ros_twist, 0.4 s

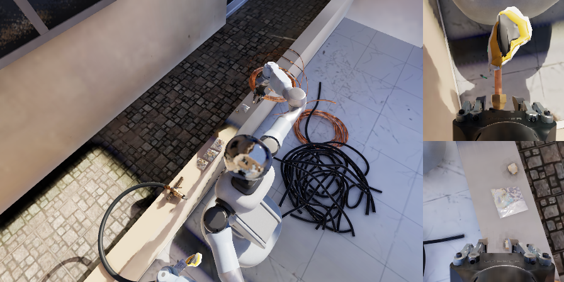R 298 -719 52, 5 18 -98, 96 -28 0, 35. L 32 512 -30, 0 1 -100, -98 20 0, 47. Camera -61 317 1385, 28 -37 -89, -80 -61 0

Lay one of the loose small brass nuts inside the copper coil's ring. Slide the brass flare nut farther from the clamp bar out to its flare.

right_twist: {linear: {x: 0.021, y: -0.029, z: 0.001}, angular: {x: -0.08, y: 0.03, z: 0.00}}
right_gripper: {position: 0.034}
left_twist: {linear: {x: 0.000, y: 0.000, z: 0.000}, angular: {x: 0.00, y: 0.00, z: 0.00}}
left_gripper: {position: 0.046}
